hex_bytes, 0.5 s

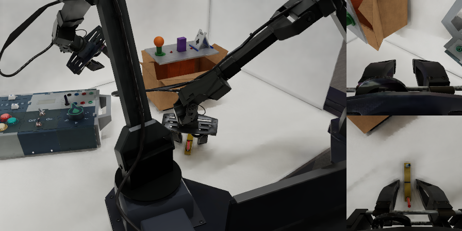R 51 571 716, 7 91 41, 99 0 -17, 44. L -213 398 894, 31 65 70, -67 67 -32, 29. Camera 586, 0 56 83, 100 0 0

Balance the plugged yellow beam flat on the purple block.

8158007D68147ED808DE8800800800800800800943
